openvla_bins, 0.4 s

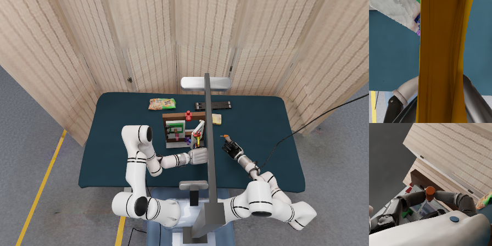R 241 80 1197, -63 -77 -11, 4 -17 98, 13, tips 14 96 114, 5 114 148, -8 78 94, -25 82 77, -43 76 77. L 75 188 1163, 1 37 93, 100 -5 1, 5, tips 15 98 108, 43 106 137, 34 75 79, 51 74 70, 61 80 51. Camera 1255, 0 -51 -86

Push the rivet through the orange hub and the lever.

128 128 128 128 128 128 0 128 128 128 128 128 128 128 128 128 128 128 128 128 128 128 128 130 131 128 128 128 0 128 128 128 128 128 128 128 128 128 128 128 128 128 128 128
